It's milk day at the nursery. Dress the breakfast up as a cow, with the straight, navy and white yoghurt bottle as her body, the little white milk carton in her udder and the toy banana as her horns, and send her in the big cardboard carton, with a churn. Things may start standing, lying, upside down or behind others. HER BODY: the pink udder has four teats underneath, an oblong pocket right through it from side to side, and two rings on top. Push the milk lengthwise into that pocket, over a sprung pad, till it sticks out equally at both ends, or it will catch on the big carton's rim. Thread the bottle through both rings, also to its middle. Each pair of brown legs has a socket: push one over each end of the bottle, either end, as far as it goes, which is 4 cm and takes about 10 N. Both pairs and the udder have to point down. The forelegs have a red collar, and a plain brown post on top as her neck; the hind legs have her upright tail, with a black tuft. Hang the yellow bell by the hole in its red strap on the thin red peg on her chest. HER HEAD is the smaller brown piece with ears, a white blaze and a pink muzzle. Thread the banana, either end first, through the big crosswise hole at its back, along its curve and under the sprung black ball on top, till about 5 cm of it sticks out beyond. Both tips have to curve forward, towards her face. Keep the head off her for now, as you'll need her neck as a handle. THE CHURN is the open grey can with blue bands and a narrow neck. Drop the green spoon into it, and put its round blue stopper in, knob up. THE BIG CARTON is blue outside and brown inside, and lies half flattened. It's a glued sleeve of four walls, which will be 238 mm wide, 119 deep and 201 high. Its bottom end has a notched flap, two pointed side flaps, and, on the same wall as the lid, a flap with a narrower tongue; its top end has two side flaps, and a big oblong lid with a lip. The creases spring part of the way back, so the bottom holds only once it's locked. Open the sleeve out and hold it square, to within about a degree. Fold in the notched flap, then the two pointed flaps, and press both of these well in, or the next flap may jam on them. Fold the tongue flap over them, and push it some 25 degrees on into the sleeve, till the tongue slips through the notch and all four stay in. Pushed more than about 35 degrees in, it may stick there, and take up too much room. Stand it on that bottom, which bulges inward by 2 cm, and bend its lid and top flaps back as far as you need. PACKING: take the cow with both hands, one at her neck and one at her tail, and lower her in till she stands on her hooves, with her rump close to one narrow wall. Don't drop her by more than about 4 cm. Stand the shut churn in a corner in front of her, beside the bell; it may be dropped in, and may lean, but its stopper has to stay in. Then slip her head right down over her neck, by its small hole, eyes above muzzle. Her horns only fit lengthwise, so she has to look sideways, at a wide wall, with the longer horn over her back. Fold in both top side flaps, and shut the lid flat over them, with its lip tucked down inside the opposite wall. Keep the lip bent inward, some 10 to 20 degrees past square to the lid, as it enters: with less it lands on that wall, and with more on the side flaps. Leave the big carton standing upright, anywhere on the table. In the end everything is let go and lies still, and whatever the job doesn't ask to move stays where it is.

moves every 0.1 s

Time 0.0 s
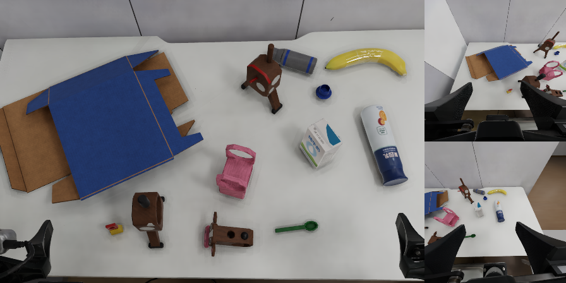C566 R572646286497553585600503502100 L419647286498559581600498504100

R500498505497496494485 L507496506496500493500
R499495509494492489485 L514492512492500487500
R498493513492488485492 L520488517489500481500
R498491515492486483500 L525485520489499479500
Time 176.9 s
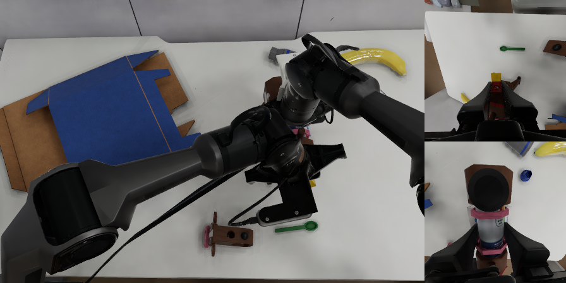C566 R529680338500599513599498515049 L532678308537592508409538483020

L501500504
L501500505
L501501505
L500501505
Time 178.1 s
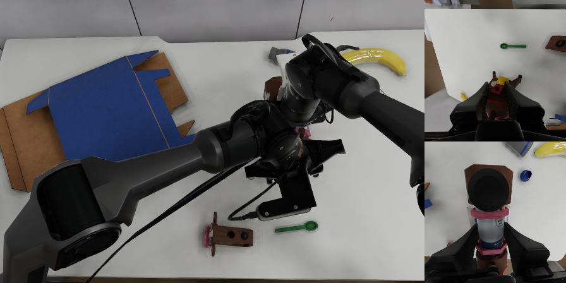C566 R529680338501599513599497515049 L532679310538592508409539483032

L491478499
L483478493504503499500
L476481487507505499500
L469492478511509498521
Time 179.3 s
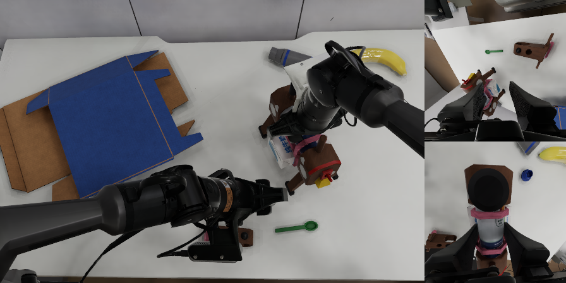C566 R535680333499599512594497534049 L510675296548585522413548504053

R522502490501477501490 L489501497491482493500
R522502490501477501490 L493501501489481494500
R521502490501477501490 L493501502488480494500
R522502490501477501490 L492502502487479494500
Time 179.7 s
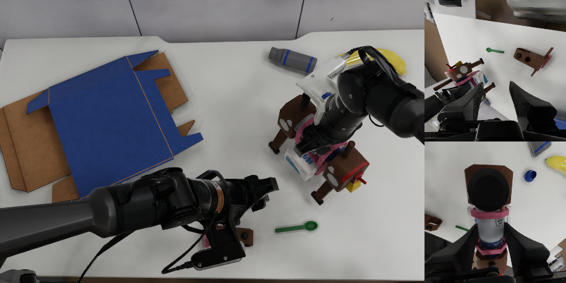C566 R544680329495599510580498560049 L508676296549584523418553479053

R522502490501477500490 L492502502486479494500
R522502489501477500490 L493502502486479494500
R522502489501477500490 L493501502486479495500
R522502489501477501490 L493501502487479495500
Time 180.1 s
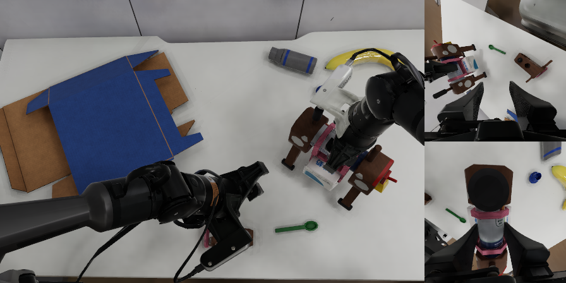C566 R552680325492599509562498579049 L507676298549585522429553454053

R522503488500477501490 L493501502487479495500
R521504488500478501490 L492502501487479495500
R520505488499479500490 L492502501486479495500
R514510491499485500490 L492502501486478495500
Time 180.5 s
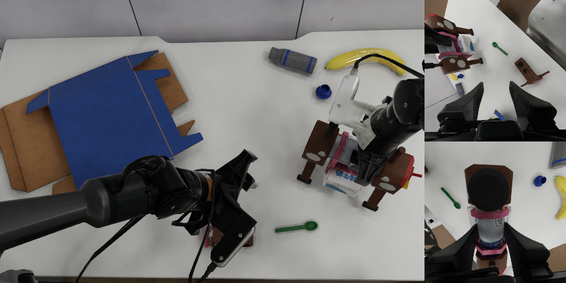C566 R558680322490599508543497590049 L507676299548585522442549435053

R507516493498491501490 L492502501486478495500
R501517496498497501490 L492502501486479495500
R499517499 L492502501487479495500
R499516501 L492501501487479495500
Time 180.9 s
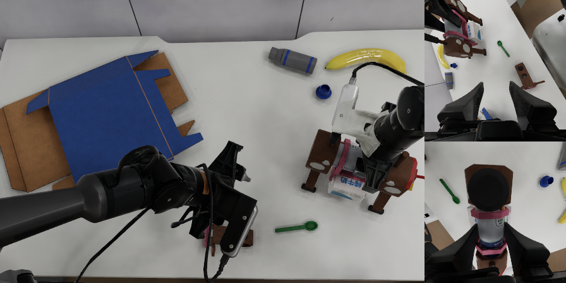C566 R560683320490599507536497593049 L505676301547586521462541417053

R498516501 L492501501487479495500
R498516500 L493501502487479494500
R499515499 L493501502486479494500
R499515499 L493501502486478494500
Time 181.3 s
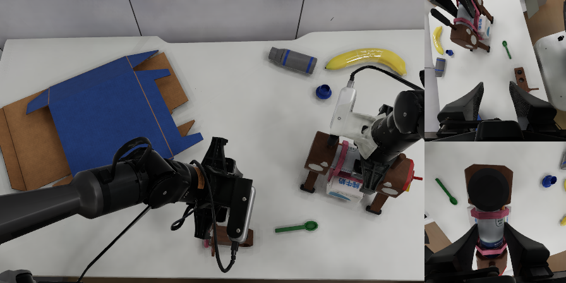C566 R560687321490599507536497593049 L504676303547586520487528405053

R499515499 L494500502487478495500
R499512499 L493500502487479495500
R499511499 L493501502487479495500
R500511498 L493501501487479495500
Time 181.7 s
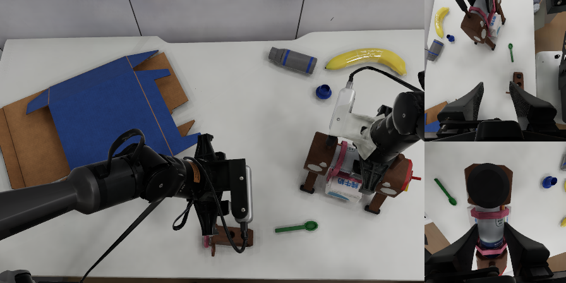C566 R560687321489599508535497594049 L503676305547586519511515402053

R500511498 L493501501487479495500
R500511498 L493500502487479494500
R500511498 L493500502487479494500
R500511498 L494500502487479494500
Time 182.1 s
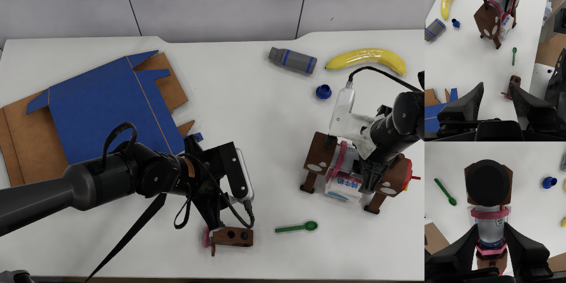C566 R560688321489599508535497594049 L501677307547586518534501406053

R500510498 L494500502487479494500
R500509498 L494500502487479495500
R500509498 L494499503487479495500
R500509498 L493500503487479494500
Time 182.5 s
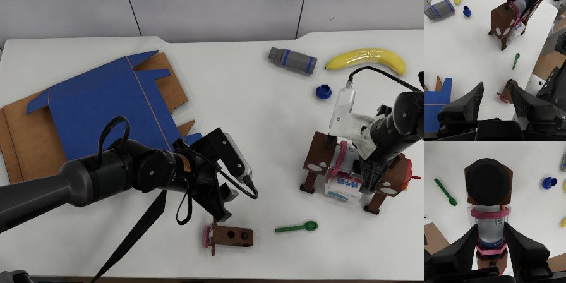C566 R560688321489599508535497594049 L500677309548586517554486417053

R500509498 L493500502487479494500
R500509498 L495500499491486496500
R500509498 L497499499495492498500
R500509498 L498499498498497499500
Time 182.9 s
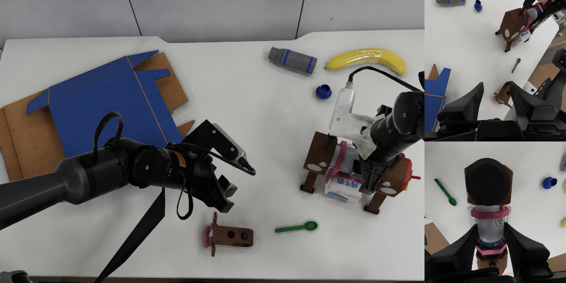C566 R560688321489599508535497594049 L498677311548586516565477428053

R500509498 L498499498
R500509498 L498499498
R500509498 L498499497
R500509498 L498499497
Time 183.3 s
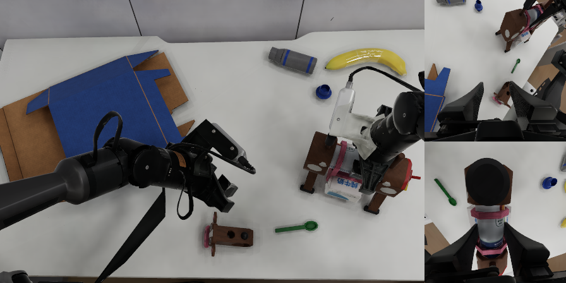C566 R560688321489599508535497594049 L499677311549586516566476428053

R500509498 L498499497
R500509498 L498499497
R500509498 L498500497
R500509498 L499500498
R500509498 L499500498
R500509498 L499500498
R500509497 L497500500496493499500
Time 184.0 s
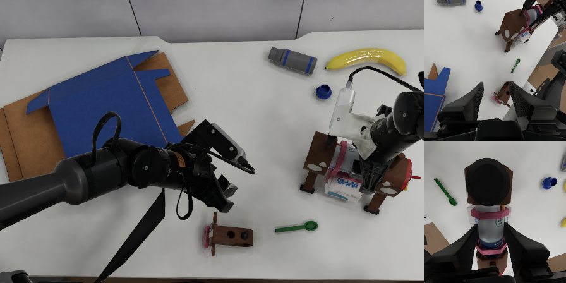C566 R560688321489599508534497594049 L498676311549586516566476429053

R500509498 L495500502492487497500
R500509498 L494501503489482495500
R500509498 L494501503488480495500
R500509498 L495500503487479494500
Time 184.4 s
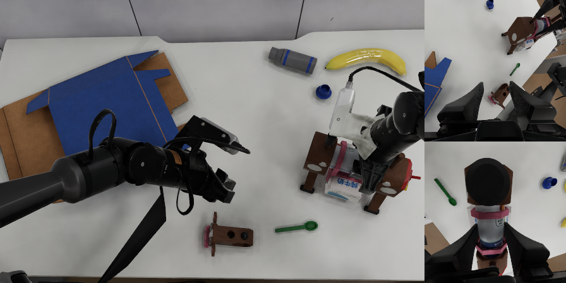C566 R560688321489599508534497594049 L497677312549586516577466445053

R500509498 L495499504487479494500
R500509498 L494499504487479494500
R500509498 L494499504487479494500
R500509497 L494500503487480494500
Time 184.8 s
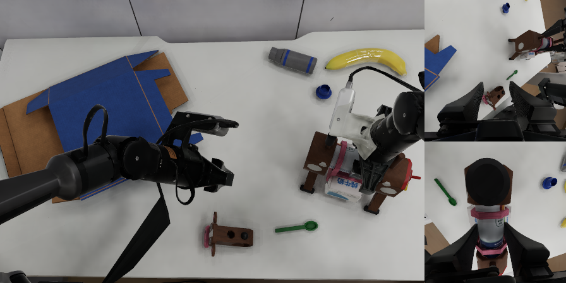C566 R560688321489599508534497594049 L495677315551585516584455470053

R500509498 L494500503487480494500
R500509498 L494500503487480494500
R500509498 L494500503487480494500
R500509497 L494500503487480494500
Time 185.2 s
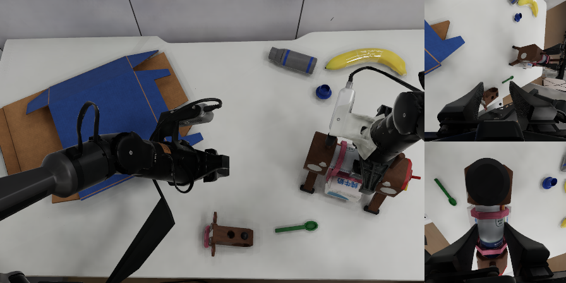C566 R560688321489599508534497594049 L493677317552584516585448496053

R500509497 L494500503487480494500
R500509498 L494500503487480494500
R500509498 L494499503487479494500
R500509498 L494499503487480493500
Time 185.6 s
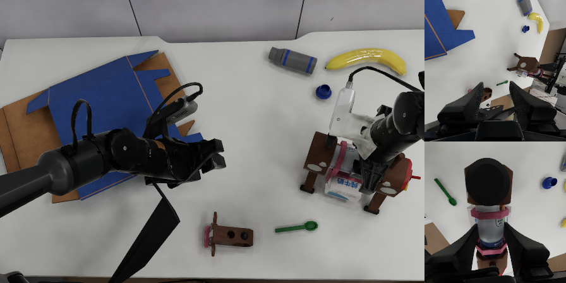C566 R560688321489599508534497594049 L490677319554583516580444523053

R500509498 L494499504487480493500
R500509498 L494500504488480493500
R500509498 L494500504487480494500
R500509498 L494500504487480494500
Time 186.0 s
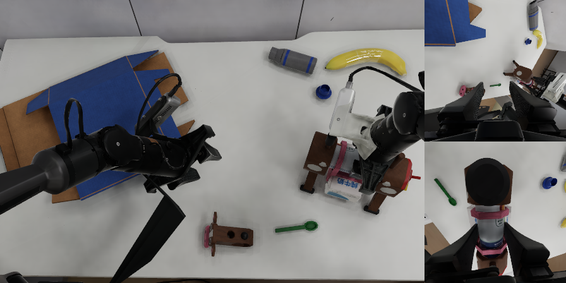C566 R560688321489599508534497594049 L488678321556581517568444547053

R500509498 L494499504487480493500
R500509497 L494499504487480493500
R500509497 L493500503487480493500
R500509498 L493500503487480493500
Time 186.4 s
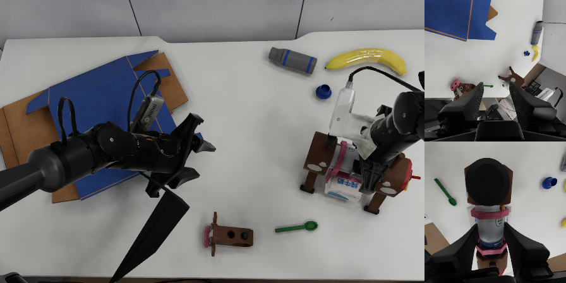C566 R560688321489599508534497594049 L486678322558580518551448569053

R500509498 L493500504487480493500
R500509498 L493499504488480493500
R500509498 L494499504488480492500
R500509498 L493499504488480492500
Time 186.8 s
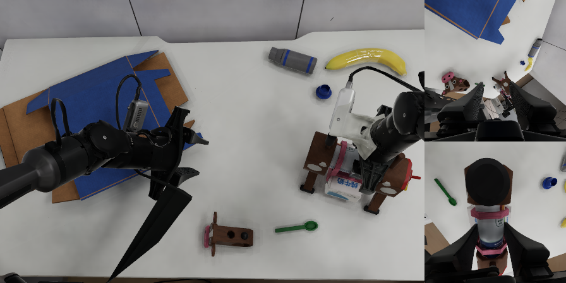C566 R560688321489599508534497594049 L484678324559578521530455584053

R500509498 L493499505487481492500
R500509497 L493499505487481492500
R500509498 L493500504487481492500
R500509498 L494500502486481492500
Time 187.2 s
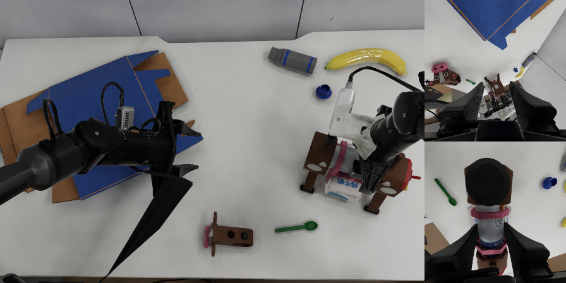C566 R560688321489599508535497594049 L481678326561576524507466594053

R500509498 L494500502486481492500
R500509498 L494500502486481491500
R500509497 L494500502487481491500
R500509497 L493499502487481491500
